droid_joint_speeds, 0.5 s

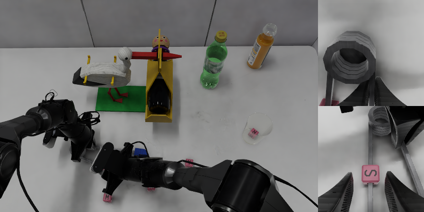R joints 60 125 -66 -40 -8 32, 242 142 39, 26 65 -71, 93 -37 0, 35. L joints -14 112 -59 -15 40 -84, 311 193 17, -3 -17 -98, 99 -13 -1, 6. Camera -1 -13 879, 46 0 -89, 0 -100 0

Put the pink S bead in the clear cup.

[0.00, 0.12, -0.11, 0.02, 0.00, -0.02, 0.64, 0.00, 0.00, 0.00, 0.00, 0.00, 0.00, 1.00]
